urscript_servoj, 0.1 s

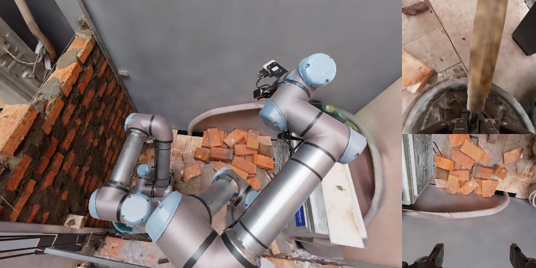R joints 45 -127 110 -94 -70 -41, 372 -292 1044, 50 -1 -87, -1 100 -1, 88. L joints 80 3 133 -227 -98 -63, 261 290 222, 0 -14 -99, -80 59 -8, 13. Camera -108 -19 1615, 49 0 -87, -2 -100 -1
servoj([0.7806, -2.2231, 1.9133, -1.6399, -1.2186, -0.7187]) # right
rq_move(0) # right
servoj([1.3929, 0.0523, 2.3189, -3.9609, -1.7160, -1.0990]) # left
rq_move(216) # left

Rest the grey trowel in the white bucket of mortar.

servoj([1.3917, 0.1032, 2.2594, -3.9542, -1.7164, -1.1023]) # left
rq_move(255) # left
